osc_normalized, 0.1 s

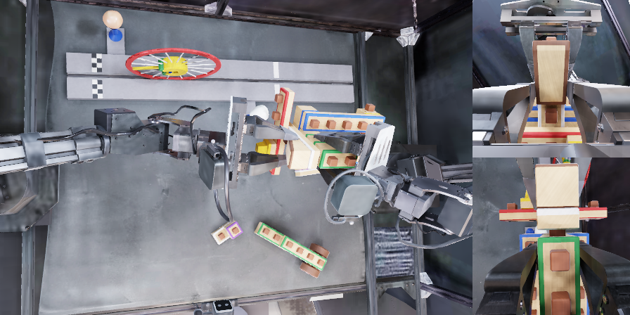R 48 -96 342, 44 49 -75, 86 0 51, 30. L 49 -42 341, -12 -97 23, -86 -1 -50, 31. Camera -4 197 870, 7 -27 -96, -2 -96 27

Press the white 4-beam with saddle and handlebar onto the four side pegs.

[-0.028, 0.055, 0.022, 0.042, -0.006, 0.036, 1.00, -0.016, -0.007, -0.004, 0.010, 0.003, -0.011, 1.00]
